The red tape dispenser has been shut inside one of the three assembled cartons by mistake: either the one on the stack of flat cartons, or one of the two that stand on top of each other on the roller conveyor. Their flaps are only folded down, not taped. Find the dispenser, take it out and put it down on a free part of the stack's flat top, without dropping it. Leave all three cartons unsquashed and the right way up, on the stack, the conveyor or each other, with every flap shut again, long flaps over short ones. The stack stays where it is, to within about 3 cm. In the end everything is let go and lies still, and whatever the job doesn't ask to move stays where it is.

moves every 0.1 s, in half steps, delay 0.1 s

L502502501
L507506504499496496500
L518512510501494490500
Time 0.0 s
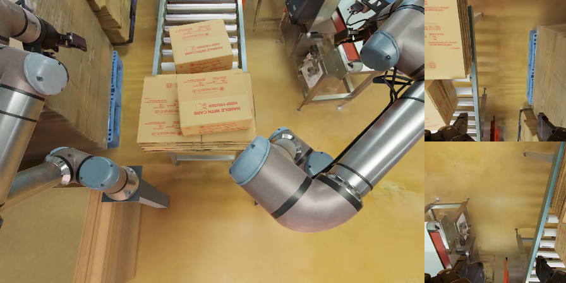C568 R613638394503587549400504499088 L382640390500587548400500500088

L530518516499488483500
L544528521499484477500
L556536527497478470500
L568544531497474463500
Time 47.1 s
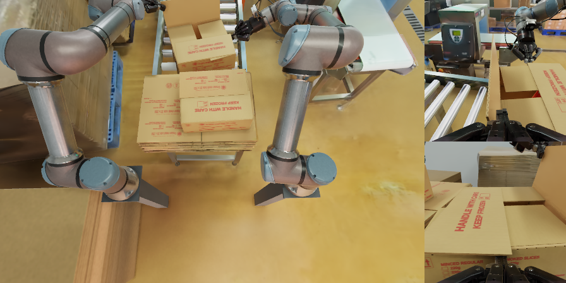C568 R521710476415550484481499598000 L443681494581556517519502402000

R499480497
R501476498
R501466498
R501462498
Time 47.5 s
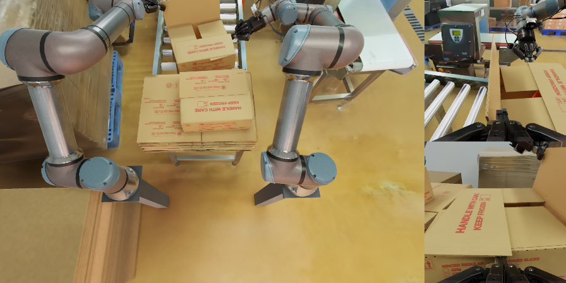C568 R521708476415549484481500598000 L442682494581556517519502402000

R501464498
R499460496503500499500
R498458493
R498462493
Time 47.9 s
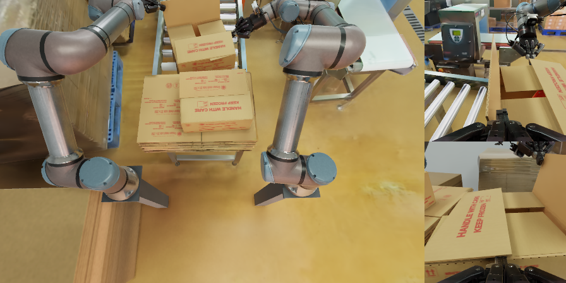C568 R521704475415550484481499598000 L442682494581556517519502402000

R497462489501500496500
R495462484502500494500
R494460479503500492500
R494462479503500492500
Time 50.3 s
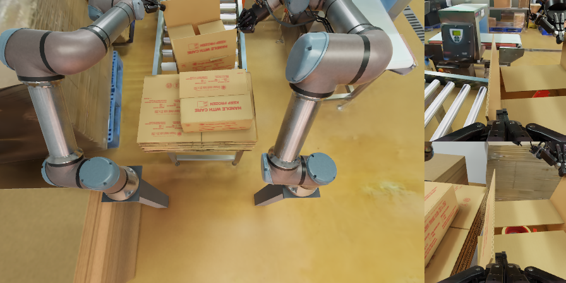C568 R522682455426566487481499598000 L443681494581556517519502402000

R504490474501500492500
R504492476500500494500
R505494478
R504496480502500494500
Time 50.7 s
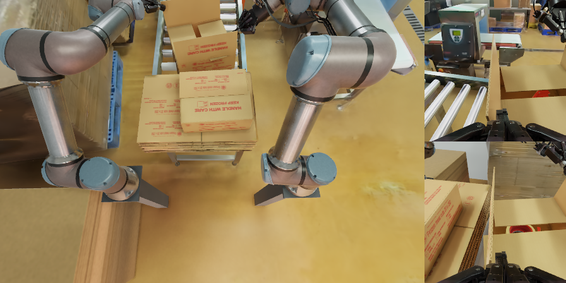C568 R523681452428569487481499598000 L443681494581556517519502402000

R504496482
R504496482
R503496484
R503498486501500496500
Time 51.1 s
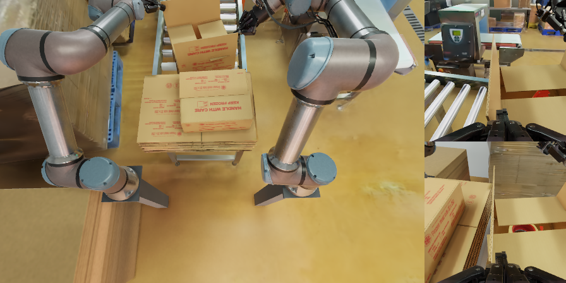C568 R523680450430570487481499598000 L443681494581556517519502402000

R502498488
R502498488
R501498490
R501498490501500496500
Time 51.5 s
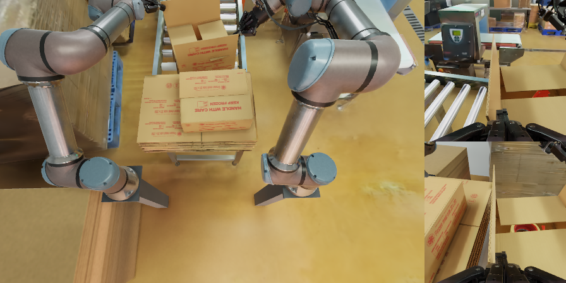C568 R524680448431571487481499598001 L443681494581556517519502402000

R501498492
R501498492
R501498492
R501498492
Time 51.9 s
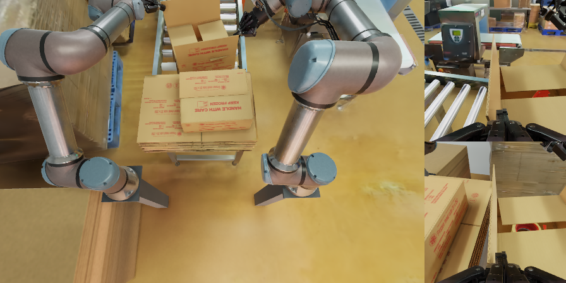C568 R524680447431572488481499598000 L443681494581556517519502402000

R501498492
R501498492501500498500
R503498492
R503498492
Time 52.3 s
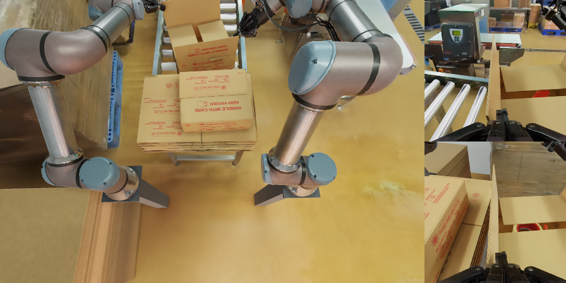C568 R524680446432572488481499598000 L443681494581556517519502402000

R503498492
R502500494
hold
hold
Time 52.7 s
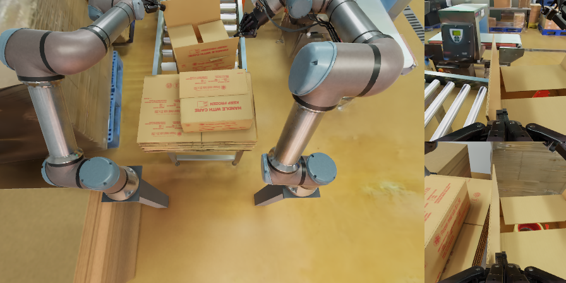C568 R524680445432572488481499598000 L443681494581556517519502402000

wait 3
R503504511 L497506497499500502500
R503510522 L492512493499500504500
R506516532 L489518490498500506500
R508522539 L485522487497500508500
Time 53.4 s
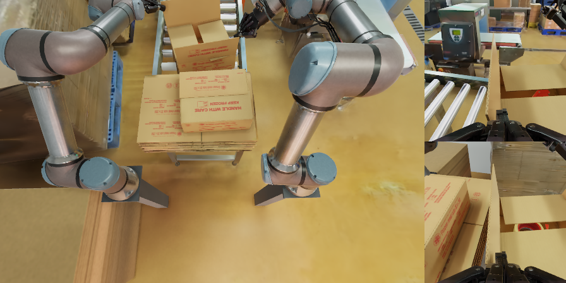C568 R524680445432572488481499598001 L442682494581557517519502402000

R509524543 L484524486497500508500
R509526543499500502500 L482524485499500508500
R510526546 L482526485499500508500
R509526543 L479524487499500508500
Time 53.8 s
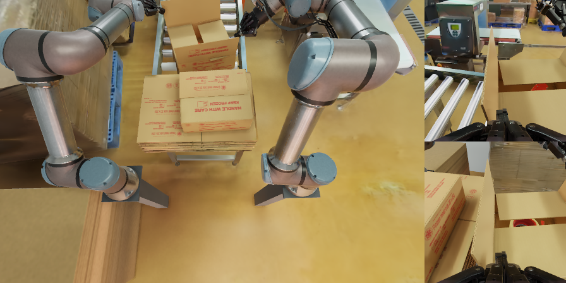C568 R525683450432572488481499598001 L441685492579559516519502402000

R509526543499502504500 L479524487499500508500
R509526543 L479524487499500508500
R508526545 L479526487499500508500
R510526546 L482526485497500508500
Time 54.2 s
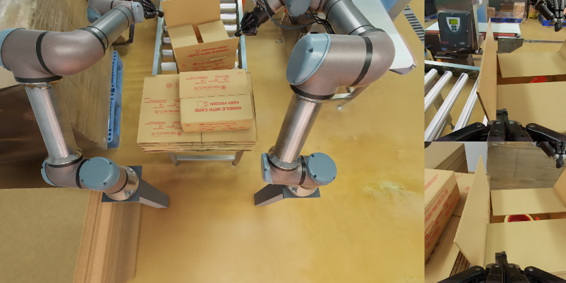C568 R526686455431572488482499598001 L439688490577562515518502402000

R510526546501500504500 L482526485497500508500
R510526546 L482526485497500508500
R508526545 L480524485499500508500
R509526543 L479524487499500508500
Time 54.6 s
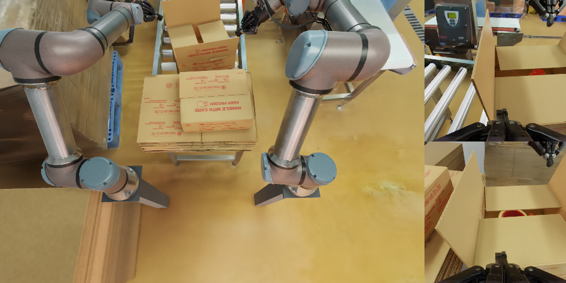C568 R527689460430571488482498598001 L437691489575565515518502402000

R505528542499500504500 L483526488499500508500
R504530539 L486530491500500506500
R502532539 L490532492
R500534538 L492534493499500504500
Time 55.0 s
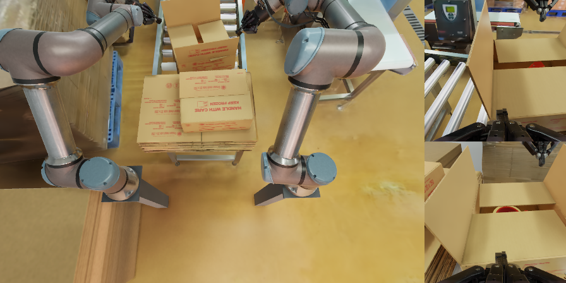C568 R528692465430570488482498598001 L435694487573567514518502402000

R498536537 L493534496
R498536537 L495536496499500504500
R494538536 L497542497
R491540533 L501542498
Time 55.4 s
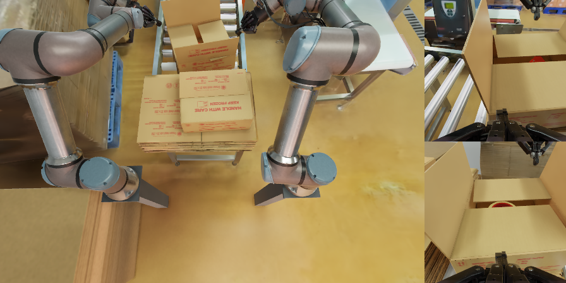C568 R528696469429570488482498598001 L435698487572568514518502402000

R488542530 L504544501
R487542527 L506546500
R487542527 L508546503
R487540525 L508544503
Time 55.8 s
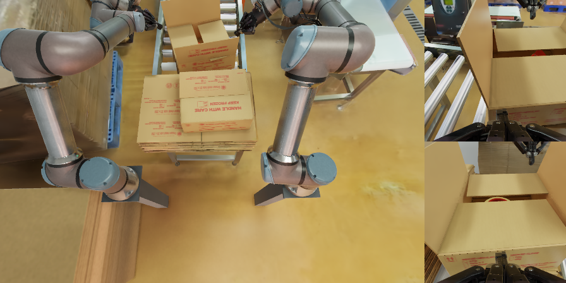C568 R527700473429570488482498598001 L435702487571568514518502402000

R487538525 L508542503
R489530520 L506534500
R487530513 L508532501
R487528508 L508530501
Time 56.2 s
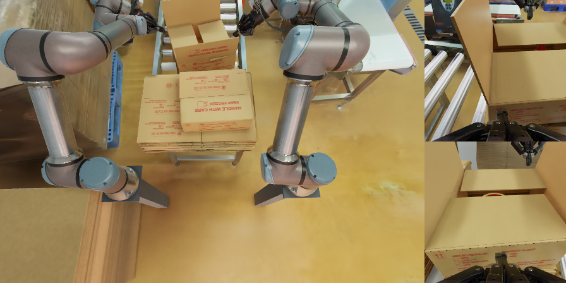C568 R526705476429570488482498598001 L436707487571568514518502402000

R486528504 L510528501
R485526501 L512528502
R487522500 L510524501
R484518497 L510518501
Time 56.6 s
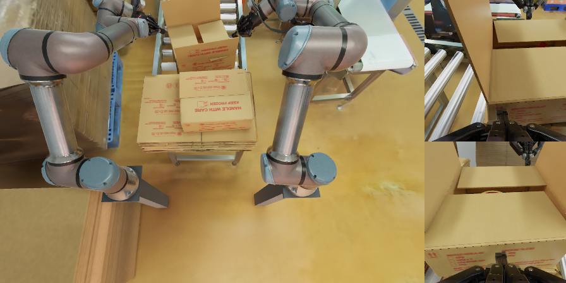C568 R525707477429570488482498598001 L437710487571568514518502402000

R484514497 L510514501
R482512496 L512510502
R484508497 L510508501
R484508497 L510506501
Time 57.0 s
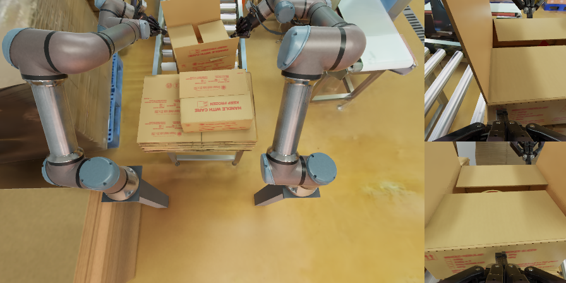C568 R523709476429570488482498598001 L438711487571569514518502402000

R484506497 L510506501
R486506497 L508504503
R488506498 L509504503
R492504497 L509502503
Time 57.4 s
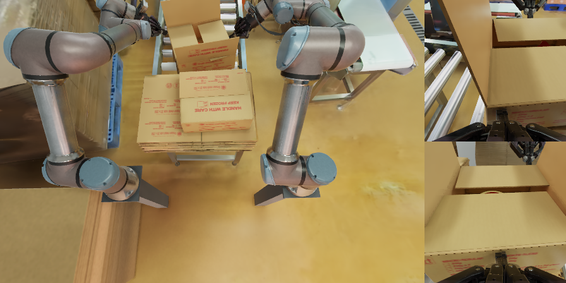C568 R522709476429570488482498598001 L439711487571569514518502402000

R494504498 L509502503
R494504498 L510502501
R496504499 L510502501
R496504499 L512502502
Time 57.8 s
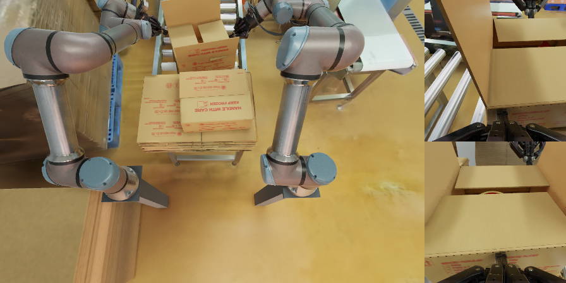C568 R521709476429570488482498598001 L440711488571569514518502402000

R494502498 L515502501
R496502499 L515504501
R496502499 L515504501
R497500497 L515504501
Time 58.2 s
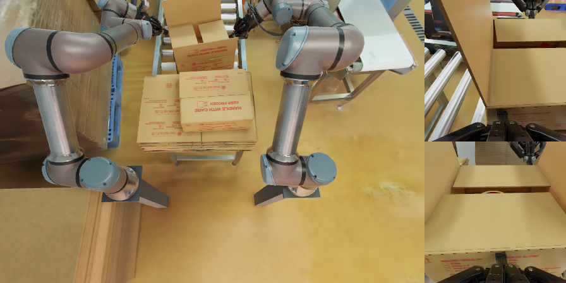C568 R521709476429570488482498598001 L440711488571569515518502402000

L515504501
L515504501
R497500497 L515504501
L515504499
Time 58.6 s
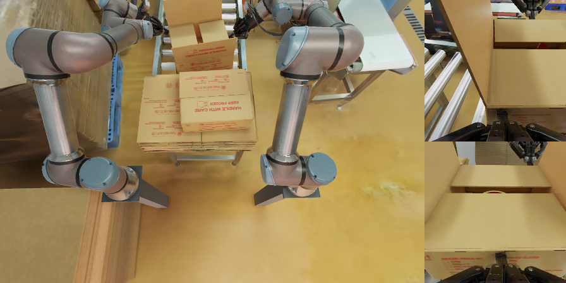C568 R521710476429570488482498598001 L441711488571569515518502402000

L513504500
L509504499
L509504499
L509504499
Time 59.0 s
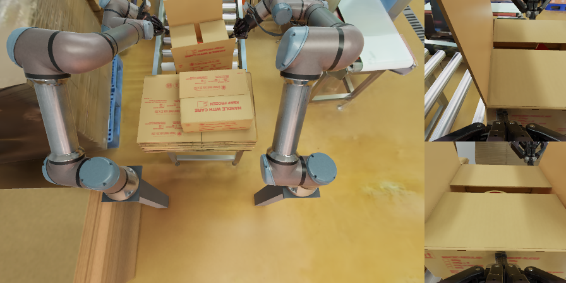C568 R521710476429570488482498598001 L442711488571569515518502402000

L507504498
L507502498
L507502498
L507504498
R508486501500502500500 L496492494
R518476502 L484482491500504500500
R525436502 L472438478499502502500
R528396503501502496500 L461394466499502504500
R522376505503502491500 L444364460498500512500
R512370502504502482500 L437346456496500518500
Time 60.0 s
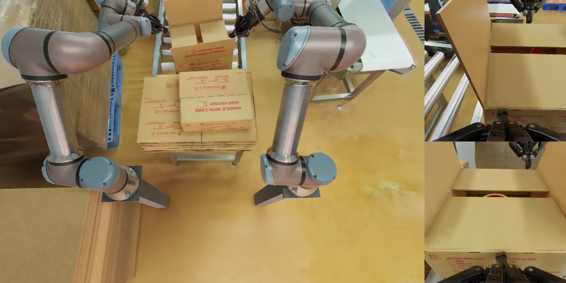C568 R522704476429570488483499598001 L440705486571569513517502401000

R504372501505502478500 L429340455496500524500
R499402497504500480500 L444374466497500520500
R496404499505500478500 L440372465497500522500
R494404498505500478500 L438370465497500522500
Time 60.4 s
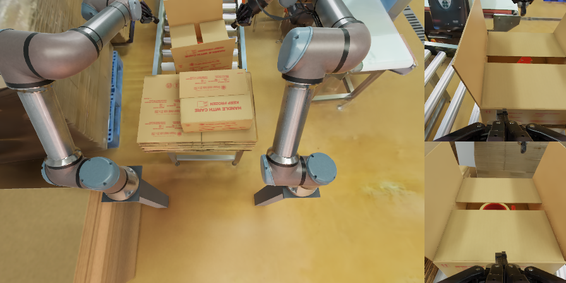C568 R523691476435575489483499599001 L433688481565575512517501401000

R492396497506500477500 L430356462496500526500
R492398497506500477500 L432358463496498526500
R492402497506500477500 L434362465496498524500
R492408497505500478500 L439374467497498522500
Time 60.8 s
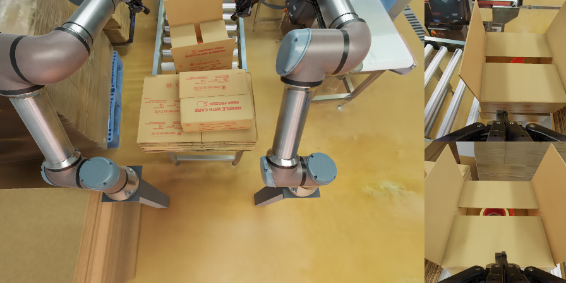C568 R522680476442581491483499599001 L425672477557581511517501401000

R494414498504500480500 L443382468497500520500
R497436497503500484500 L457414477499500516500
R499454497503500491500 L470442484499500510500
R501472498502500494500 L482466492500500506500
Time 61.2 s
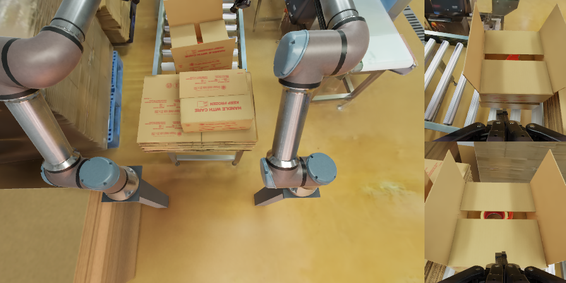C568 R521670476449585492483499599001 L419659474550586510517501401000

R503484499 L489482496
R503490499 L494490498
R503492499 L496494499
R502492501 L496496499
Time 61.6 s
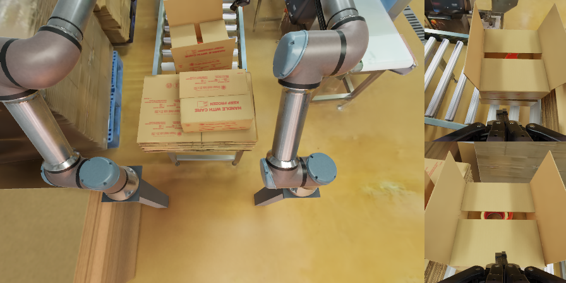C568 R521669476450586492483499599001 L418656473549587510517502401000

R502494501
R502496501
hold
hold
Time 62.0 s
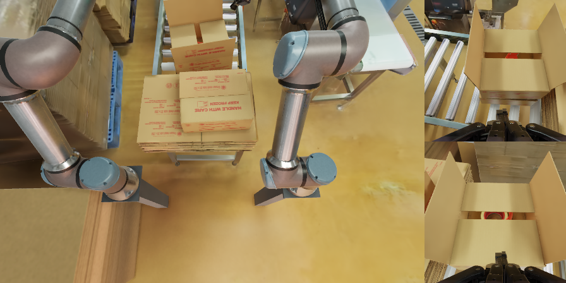C568 R521668475450586493483499599001 L417655473548587510517502401000

hold
R480522502500500494500
R427574503500500481500
R358638503501500465500
R293696496504500451500
R320668495505500460500
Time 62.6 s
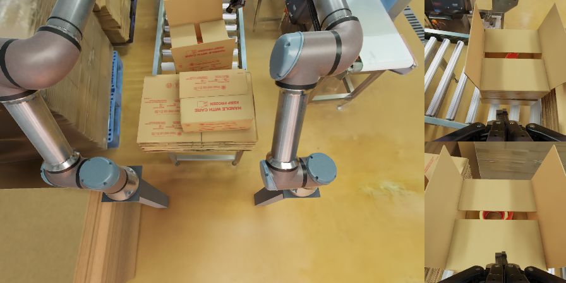C568 R514674476456590493483499598001 L417655473548587510517502401000

R310672487509502459500
R341642483509502467500
R382604486508502475500
R423568489505502485500
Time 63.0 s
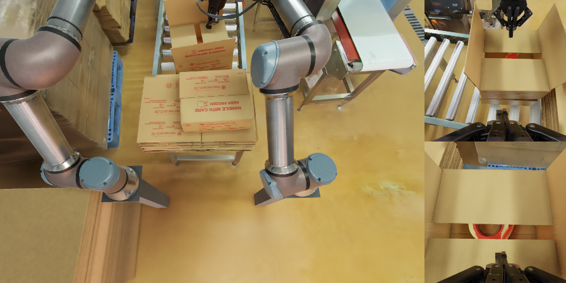C568 R492694475472596496483500599001 L417655473548587510517502401000

R456540494503502492500
R478522497
R488514498
R494510498
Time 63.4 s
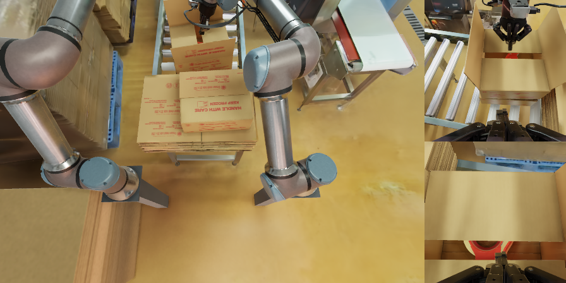C568 R485700474477597498483499599001 L417655473548587510517502401000

R496508499
R498504499
hold
hold
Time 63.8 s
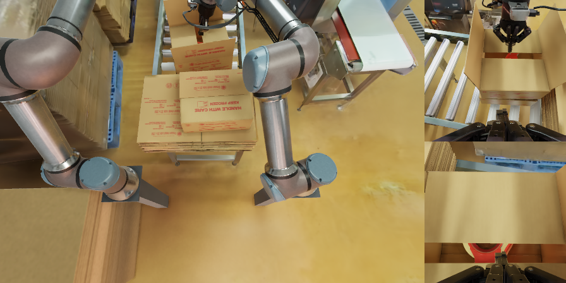C568 R484701474477597498484499599001 L417655473548587510517502401000

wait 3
R498510499
R496520499
R494530500
R492538499
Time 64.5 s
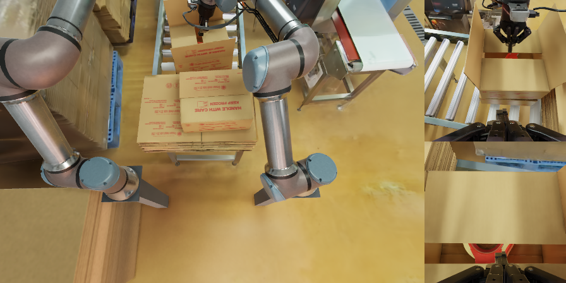C568 R484702474477597497484499599001 L417655473548587510517502401000

R488540498
R488542498
R488540498
R488538498
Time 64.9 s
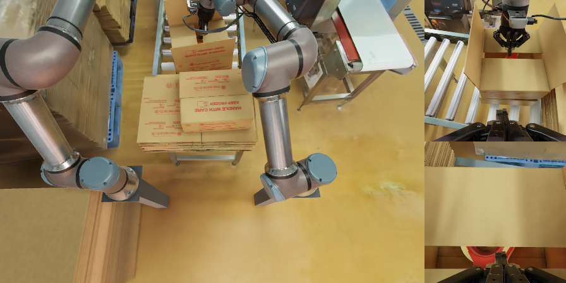C568 R483706474477597497484499599001 L417655473548587510517502401000

R485532499499500516500
R484524499496500532500
R484518499495500540500
R489510501494500544500
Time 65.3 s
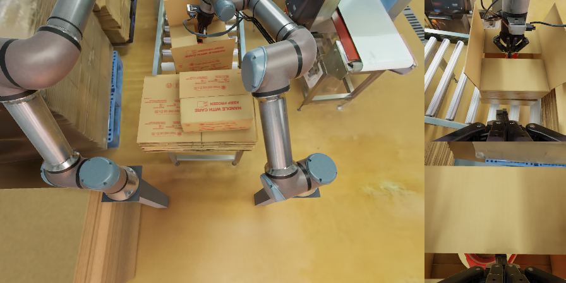C568 R481711473472596496484499599001 L417655473548587510517502401000

R487502500494500544500
R489500501494500542500
R494498500496500530500
R496496501497500520500
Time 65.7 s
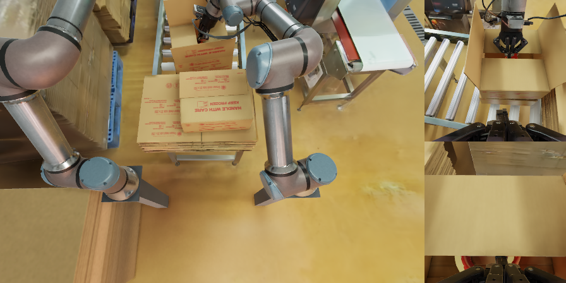C568 R479713473455589493484499599001 L417655473548587510517502401000

R496486501499500516500
R494478500499500515500
R492468499499498515500
R492462499499498516500
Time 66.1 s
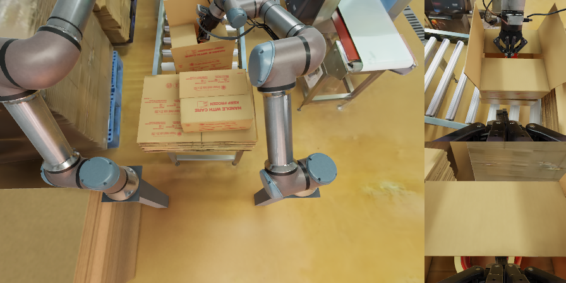C568 R479712473448585492484499599001 L417655473548587510517502401000

R490458499499498516500
R488454498498500518500
R478434495498500518500
R470416494498500518500
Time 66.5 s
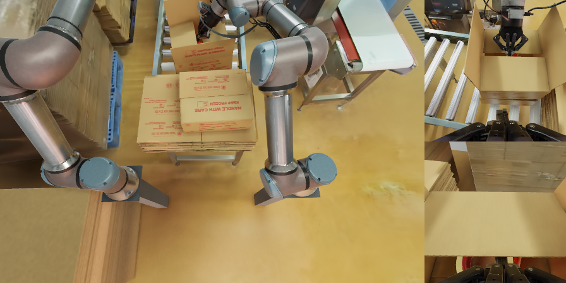C568 R477708473442581491483499599001 L417655473548587510517502401000

R456404492499500515500
R446396491498500512500
R432398488499500508500
R423402485
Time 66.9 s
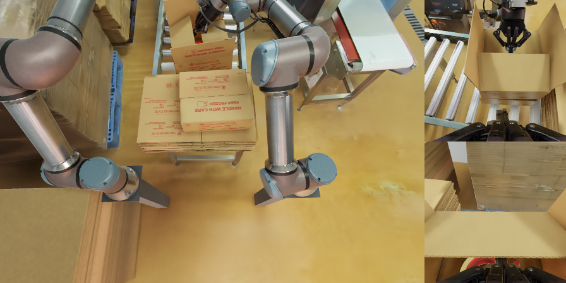C568 R473698472437577490484499599001 L417655473548587510517502401000

R427420486
R435438487
R442456489
R448468491
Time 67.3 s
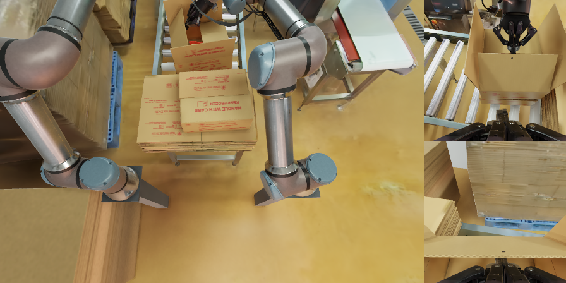C568 R465688470436576490483499599001 L417655473548587510517502401000

R451474490
R452478492
R453482491
R452486492
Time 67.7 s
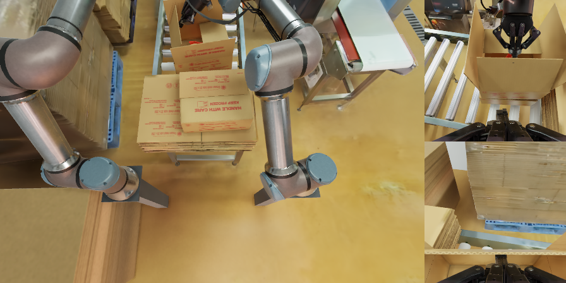C568 R459684469436576490483499599001 L417655473548587510517502401000

R450488492
R452488492
R452494492
R452498492
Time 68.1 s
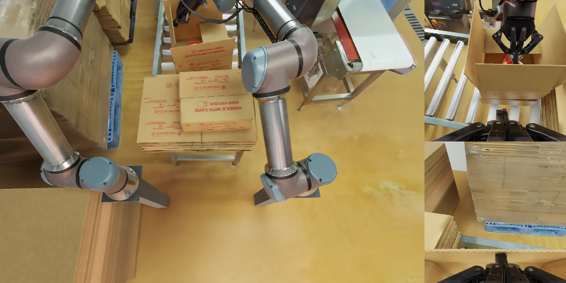C568 R453683468436576490483499599001 L417655473548587510517502401000

R452502492
R450504492
R450506492
R460504493
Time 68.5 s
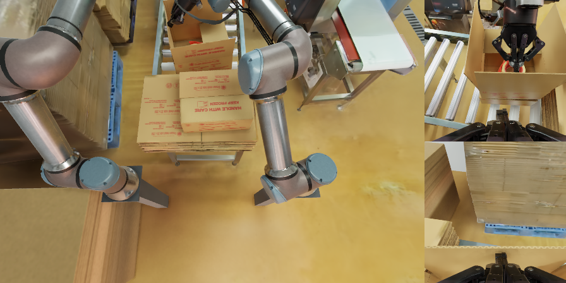C568 R447683467436576490483499599001 L417655473548587510517502401000

R460506493
R460506493
R456506494
R454508493
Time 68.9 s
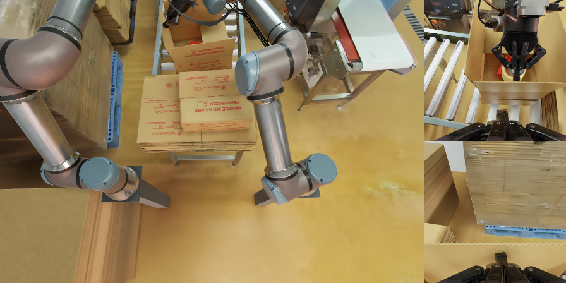C568 R443684466436576490483499599001 L417655473548587510517502401000

R452508492
R464506494
R473504497
R490474499
